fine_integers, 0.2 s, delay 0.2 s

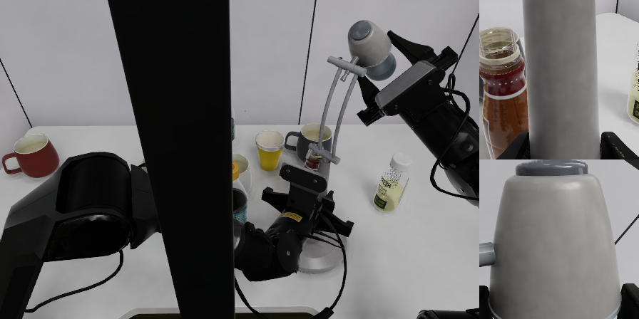R 304 -220 410, 85 43 30, 14 -75 65, 58. L 269 -169 151, 82 -50 -27, -53 -85 -2, 31. Camera -200 -13 653, 75 -1 -66, -2 -100 0
30358,-22010,40965,14220,9845,23433,5767,26870,-16938,15111,21863,-6375,16643,3088

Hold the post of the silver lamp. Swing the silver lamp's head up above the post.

29387,-21102,41762,13227,10498,23410,1644,26854,-16961,15105,21862,-6376,16643,0
